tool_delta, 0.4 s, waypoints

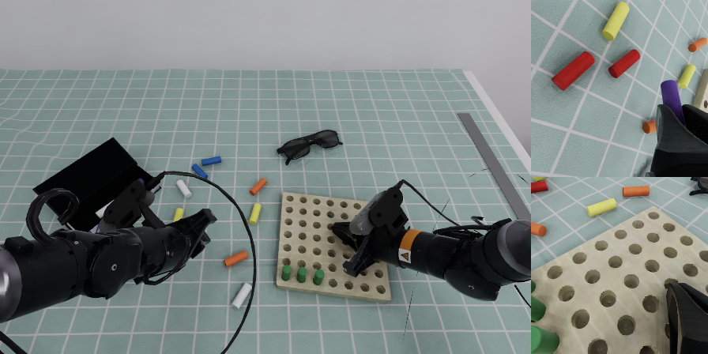R 140 529 309, -61 55 57, 69 1 73, 0. L -97 484 262, 33 77 55, 73 -57 37, 12. Camera 554, 1 78 63, 100 -2 0

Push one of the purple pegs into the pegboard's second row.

R496499500500497500500 L460550513509477465488
